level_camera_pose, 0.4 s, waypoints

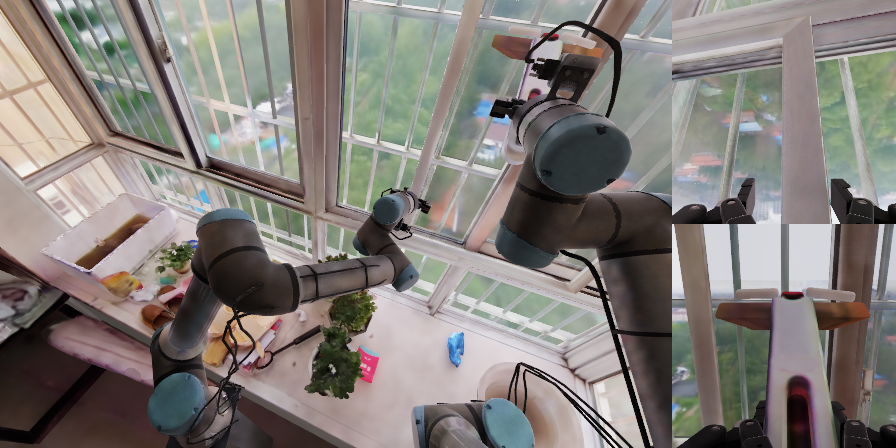R 369 233 520, 37 24 90, 92 0 -39, 51. L 302 667 738, 50 50 71, -82 0 57, 64. Camera 1431, 2 74 67, 100 -3 0
R592558380537524590592500461051 L576667435550550571418500557064

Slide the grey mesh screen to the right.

R592558380537524590592500461011 L584667431550550571418500557063
